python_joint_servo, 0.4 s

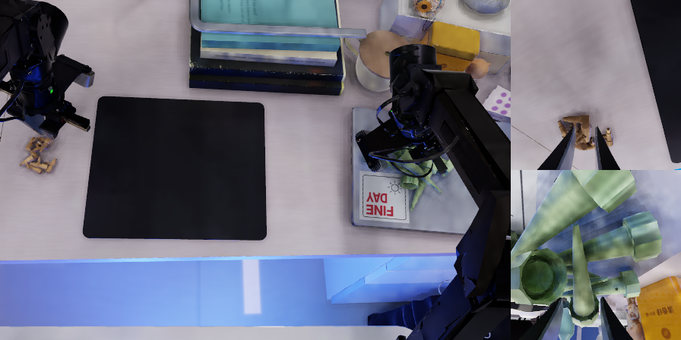R joints -1 107 79 -49 26 -114, 392 -378 71, 16 -45 -88, 93 36 -1, 33. L joints -8 127 105 -74 -3 17, 394 257 33, -15 6 -99, -43 -90 1, 17. Camera 1 4 849, 38 -11 -92, -1 -99 11
right.servo_j([-0.010, 1.873, 1.382, -0.862, 0.460, -1.984])
right.gripper.move(0.033)
left.servo_j([-0.132, 2.223, 1.839, -1.296, -0.056, 0.303])
left.gripper.move(0.017)

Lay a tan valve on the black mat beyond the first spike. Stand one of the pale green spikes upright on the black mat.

right.servo_j([-0.006, 1.893, 1.364, -0.828, 0.466, -1.975])
right.gripper.move(0.032)
left.servo_j([-0.134, 2.246, 1.824, -1.287, -0.069, 0.299])
left.gripper.move(0.016)
